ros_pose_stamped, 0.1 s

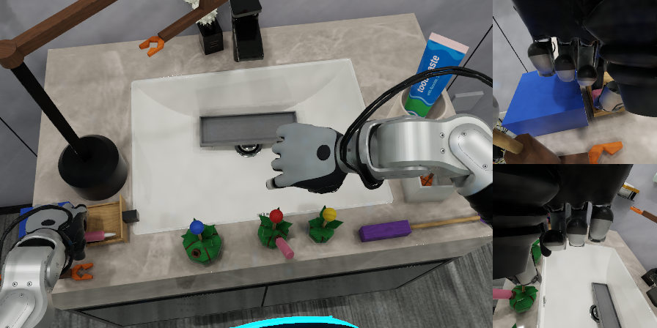R 287 -54 163, 17 -6 -98, -18 -98 3, 29, tips -10 -76 149, -11 -120 146, 6 -80 107, 19 -83 99, 33 -86 91. L 281 271 29, -6 2 -100, 100 6 -6, 12, tips -4 81 144, -7 109 143, 7 78 106, 19 80 98, 33 85 91. Camera 76 30 669, 44 -4 -90, -8 -100 0
right_pose: {position: {x: 0.2872, y: -0.0539, z: 0.1634}, orientation: {x: 0.992, y: -0.091, z: 0.086, w: 0.024}}
right_gripper: {position: 0.0292}
right_thumb: {thumb_x: -0.0102, thumb_y: -0.0761, thumb_z: 0.1489}
right_index: {index_x: -0.0114, index_y: -0.1201, index_z: 0.1464}
right_middle: {middle_x: 0.0059, middle_y: -0.0804, middle_z: 0.1067}
right_ring: {ring_x: 0.0194, ring_y: -0.0830, ring_z: 0.0986}
right_little: {little_x: 0.0332, little_y: -0.0864, little_z: 0.0913}
left_pose: {position: {x: 0.2815, y: 0.2709, z: 0.0286}, orientation: {x: -0.686, y: -0.727, z: 0.012, w: 0.030}}
left_gripper: {position: 0.0125}
left_thumb: {thumb_x: -0.0040, thumb_y: 0.0811, thumb_z: 0.1444}
left_index: {index_x: -0.0071, index_y: 0.1091, index_z: 0.1430}
left_middle: {middle_x: 0.0067, middle_y: 0.0777, middle_z: 0.1060}
left_ring: {ring_x: 0.0190, ring_y: 0.0801, ring_z: 0.0979}
left_little: {little_x: 0.0329, little_y: 0.0848, little_z: 0.0907}

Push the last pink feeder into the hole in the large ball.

right_pose: {position: {x: 0.2734, y: 0.0199, z: 0.1588}, orientation: {x: 1.000, y: 0.014, z: 0.014, w: 0.018}}
right_gripper: {position: 0.0362}
right_thumb: {thumb_x: -0.0104, thumb_y: -0.0756, thumb_z: 0.1491}
right_index: {index_x: -0.0115, index_y: -0.1206, index_z: 0.1464}
left_pose: {position: {x: 0.2819, y: 0.2674, z: 0.0594}, orientation: {x: -0.696, y: -0.717, z: -0.034, w: 0.007}}
left_gripper: {position: 0.0000}
